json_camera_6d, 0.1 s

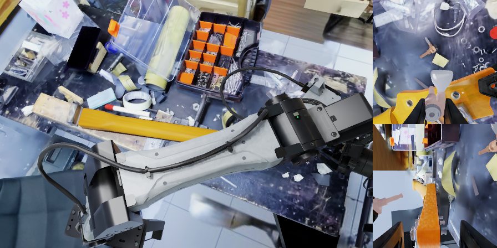R 292 43 600, -80 -35 49, 36 36 86, 50. L 220 5 556, 32 -11 94, 81 55 -21, 18. Camera 721, -10 -35 -93
{"right": {"position": [0.292, 0.043, 0.600], "rotation": [0.479, -0.862, 0.163, 0.362, 0.364, 0.858], "gripper": 0.050}, "left": {"position": [0.220, 0.005, 0.556], "rotation": [0.496, -0.826, -0.267, 0.808, 0.551, -0.207], "gripper": 0.018}}

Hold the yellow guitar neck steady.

{"right": {"position": [0.290, 0.044, 0.599], "rotation": [0.477, -0.868, 0.139, 0.369, 0.341, 0.864], "gripper": 0.050}, "left": {"position": [0.213, 0.010, 0.547], "rotation": [0.384, -0.911, -0.154, 0.828, 0.413, -0.379], "gripper": 0.006}}
